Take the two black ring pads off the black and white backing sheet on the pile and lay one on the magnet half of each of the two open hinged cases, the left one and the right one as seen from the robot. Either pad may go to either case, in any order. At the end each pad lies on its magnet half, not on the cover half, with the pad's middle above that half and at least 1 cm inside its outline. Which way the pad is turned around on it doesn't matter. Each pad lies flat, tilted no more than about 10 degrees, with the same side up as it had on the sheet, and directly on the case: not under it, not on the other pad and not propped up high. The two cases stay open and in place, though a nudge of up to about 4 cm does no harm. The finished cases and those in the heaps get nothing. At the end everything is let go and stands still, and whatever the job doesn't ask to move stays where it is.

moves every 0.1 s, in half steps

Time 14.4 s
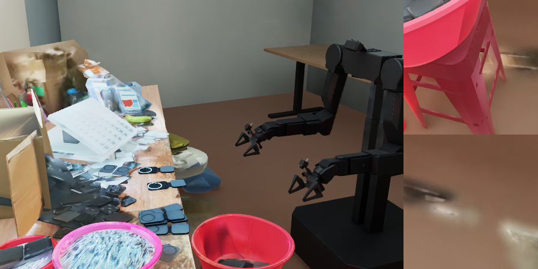C520 R548716785419555480467484593099e657690830 L594713655424553462464514592099e705690691

R507480498497500503500 L494486504504502489489 B500500499
R516462497494500504500 L485472507508504477489
R527428495491498507500 L461430509507508479494
R538414495488498509500 L445406510509510482500
R537400498490500511500 L447402506507508481500
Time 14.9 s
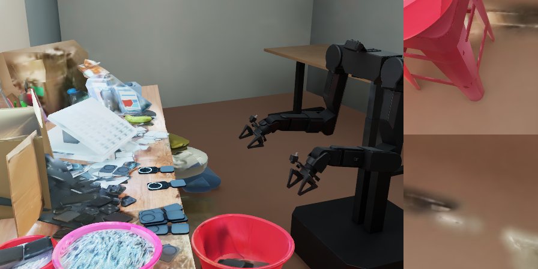C520 R554703784417551478466486593099e661690831 L591707659440575472471513595088e695688687

R536398496488500510500 L457414508506508477500
R535396491485500512500 L455418513509508476500
R539400493488500510500 L455420512509508476500
R541402493488498510500 L453424513511508476500
R539400493488498510500 L457434514512508472500
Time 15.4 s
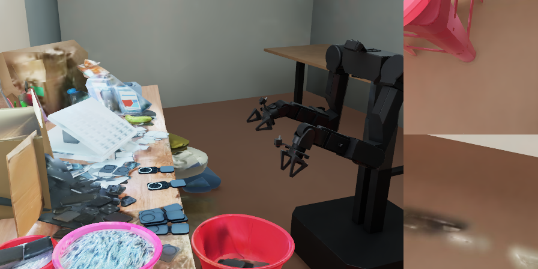C520 R561682782414544473466491594099e665691831 L584690661459589481479511597088e676681680

R537402497488500510500 L456438520513508471500
R539400493485500512500 L485442471489510454500e423226279
R540400495488500510500 L487438459492504450500e409234363
R539398493488498510500 L478434473497504454500e404268440
R530408494487498512500 L469442478496506464500
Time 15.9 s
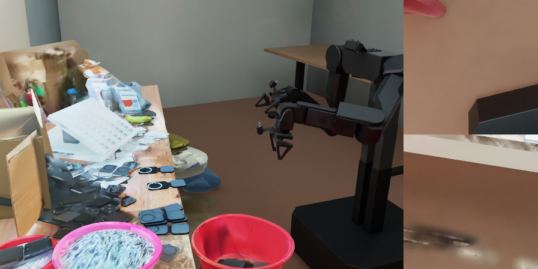C520 R572659781412536470466496594099e666691829 L575673669488599499492500600088e655627644

R524420494486500514500 L476458483501504468500
R514458497491500507500 L487488489501498479500
R505482498495500502500 L487492483493496495500
R500496500 L496496494
R500496500 L499498497
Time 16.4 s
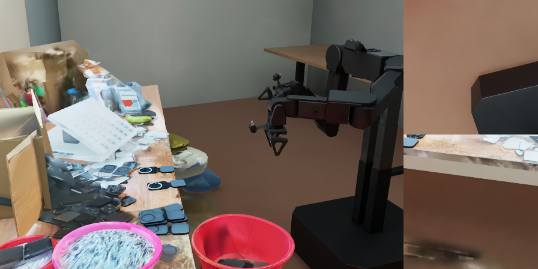C520 R574652781410531469466499594099e664692827 L572670668500600500492500600088e647613646

R500496500
R500496500
R500496500
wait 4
B505499499
B510499498
B515498497
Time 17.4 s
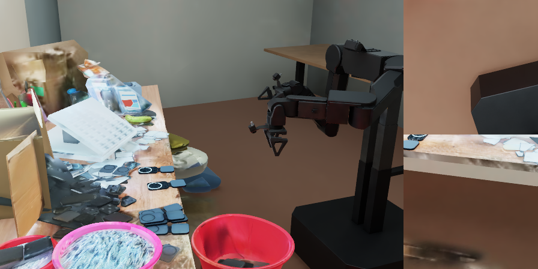C520 R573651781410531468467499594099e663692827 L572670668500600500492500600088e646613646

B519497497
B520496497
B520496497
B520496497
B520496497
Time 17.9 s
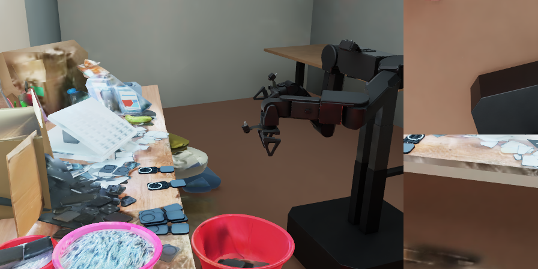C520 R568651781410531469467499594099e658692826 L565670668500600500493500600088e640613645

B520496497
B520496497
B520496497
B520496497
B520497497
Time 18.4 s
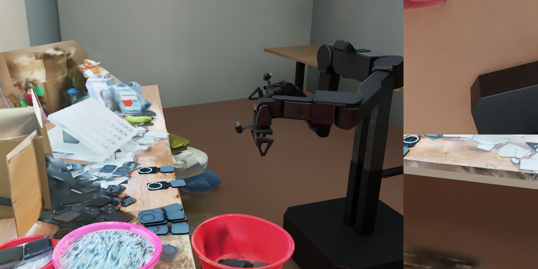C520 R562651781410531470468499595099e653692825 L558670668500600500494500600088e633613645

B520497496
B520497496
B520496497
B521496497
B521496497
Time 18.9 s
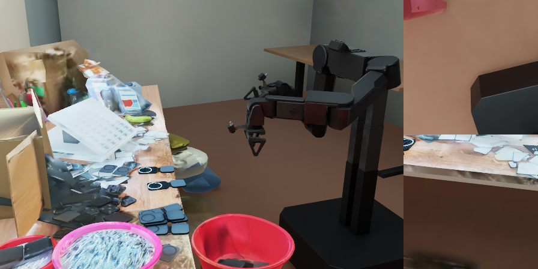C520 R556651781410531470469499595099e647692824 L551670668500600500495500600088e626613644

B521496497
B520496497
B520496497
B520496497
B520496497
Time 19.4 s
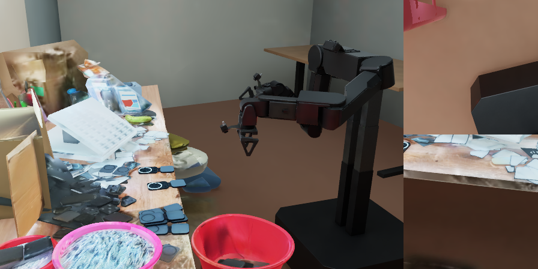C520 R550651781409531471470499595099e641692823 L544670668500600500495500600088e619613644

B520496496
B520496497
B520496497
B520496497
B520496497
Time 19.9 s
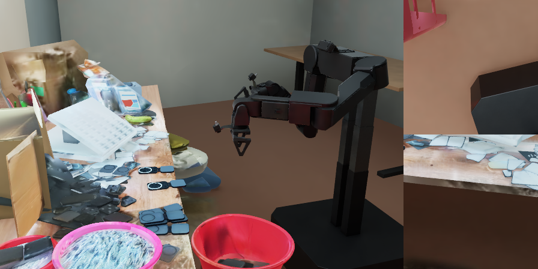C520 R544651781409531472470499595099e636692823 L538670668500600500496500600088e612613643

B520496496
B520496496
B520497497
B520497497
B520497497
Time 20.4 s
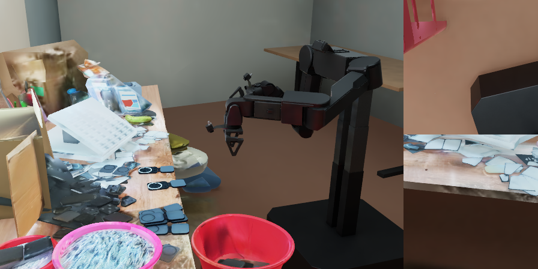C520 R538651781409531473471499596099e630692822 L531670668500600500497500600088e604613643

B520496497
B520496497
B521496497
B521496497
B521496497
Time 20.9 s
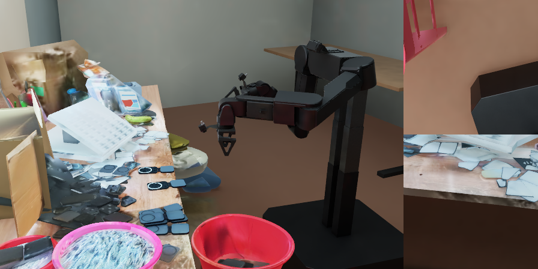C520 R532651781409531473472499596099e625692822 L524670668500600500498500600088e597613642

B520496497
B520496496
B520496496
B520496497
B520496497
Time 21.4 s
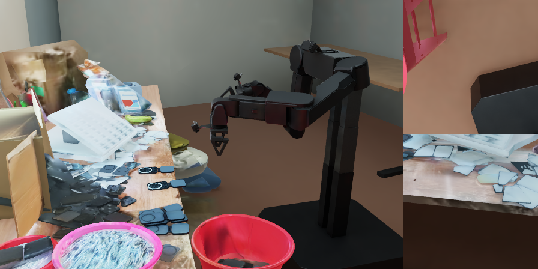C520 R526651781408531474473499596099e619692821 L517670669500600500499500600088e590613642

B520496497
B520497497
B520497497
B520497497
B520496497
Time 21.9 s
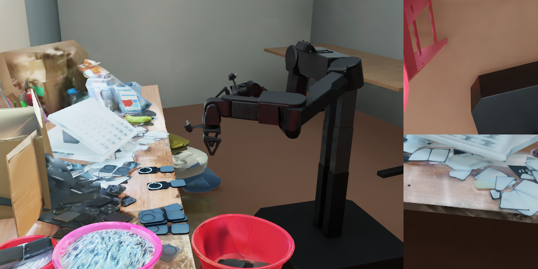C520 R520651781408531475473499596099e613692820 L510670669500600500499500600088e583613642

B520496497
B520496497
B520496496
B521496496
B521496497
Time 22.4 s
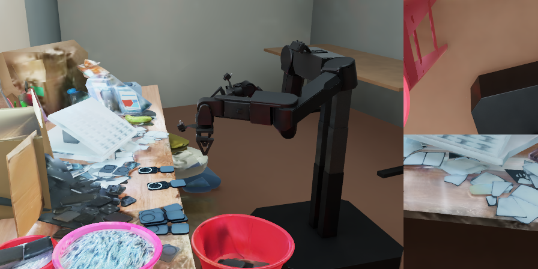C520 R514651782408531476474499597099e608692820 L503670670500600500500500600088e576613642

B521496497
B520496497
B520496497
B520497497
B520497497
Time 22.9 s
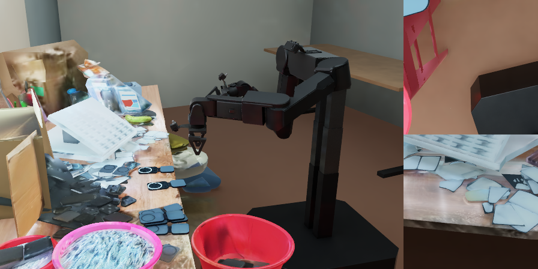C520 R508651782408531476475499597099e602692820 L496670670500600500501500600088e569613642

B520497497
B520496496
B520496496
B520496497
B520496497
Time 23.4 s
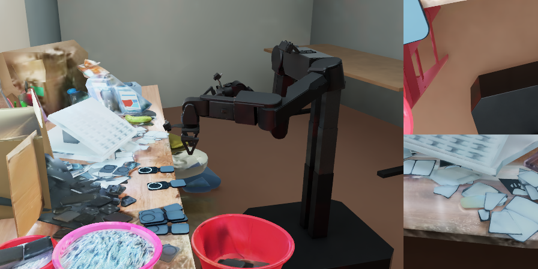C520 R502651783408531477476499597099e596692819 L490670671500600500502500600088e562613642

B520496497
B520496497
B521496497
B521496497
B521497497
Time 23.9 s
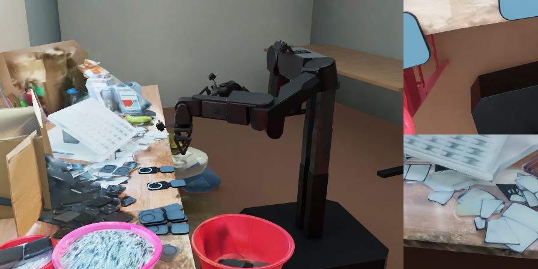C520 R496651783407531478477499597099e591692819 L483670671500600500503500600088e555613642

B520497497
B520497497
B520496497
B520496497
B520496496
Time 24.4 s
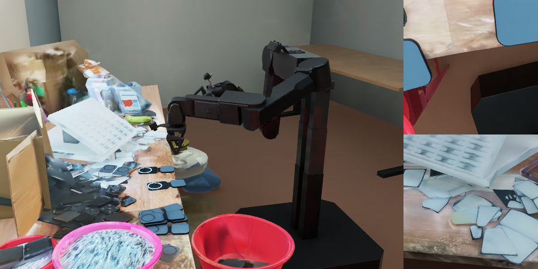C520 R490651784407531479477499597099e585692819 L476670672500600500503500600088e548613642

B520496496
B520496497
B520496497
B520496497
B521496497
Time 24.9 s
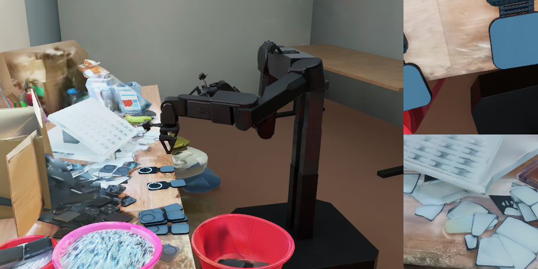C520 R485651784407531479478499598099e580692819 L469670672500600500504500600088e541613642

B521497497
B521497497
B520497497
B520496497
B520496496
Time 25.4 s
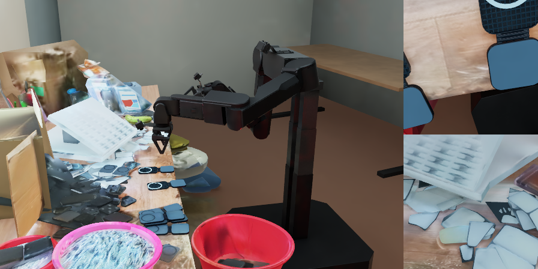C520 R479651785407531480479499598099e574692818 L462670673500600500505500600088e534613642

B520496496
B520496497
B520496497
B520496497
B520496497
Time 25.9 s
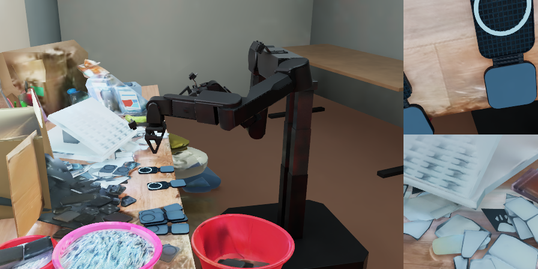C520 R473651786407531481480499598099e568692818 L455670674500600500506500600088e527613642

B521497497
B521497497
B521497497
B520496497
B520496497
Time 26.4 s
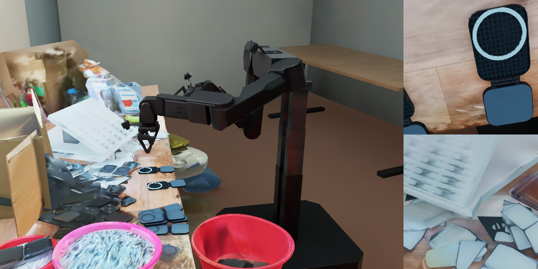C520 R467651786407531482481499598099e563692818 L449670675500600500507500600088e519613642

B520496497
B520496496
B520496496
B520497497
B520497497
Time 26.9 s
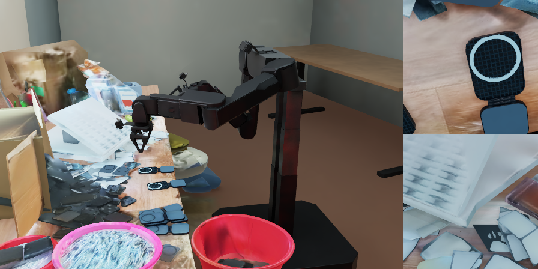C520 R461651787406531483481499598099e557692818 L442670676500600500508500600088e512613643

B520497497
B521496497
B521496497
B521496497
B520496497
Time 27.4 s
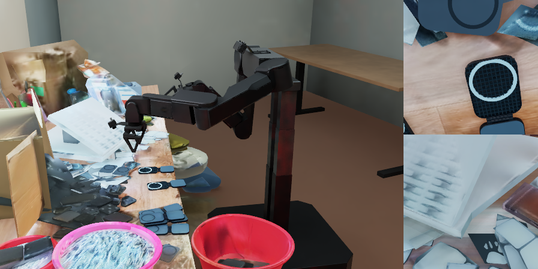C520 R455651788406531483482499598099e551692818 L435670677500600500508500600088e505613643

B520496497
B520496497
B520497497
B520497497
B520497497
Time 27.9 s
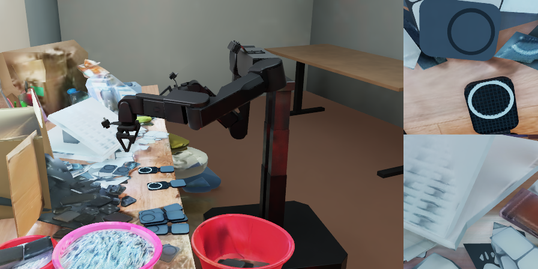C520 R449651788406531484483499599099e546692818 L428670677500600500509500600088e498613644

B520496497
B520496496
B521496496
B521496497
B521497497
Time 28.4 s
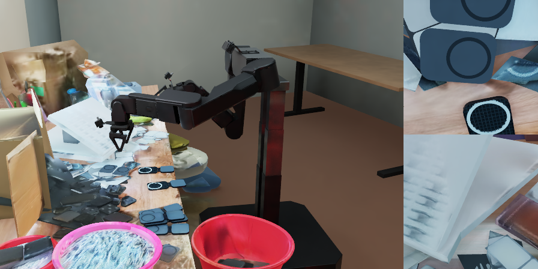C520 R443651790406531485484499599099e540692818 L421670679500600500510500599088e491613644

B520497497
B520497497
B520496497
B520496497
B520496497
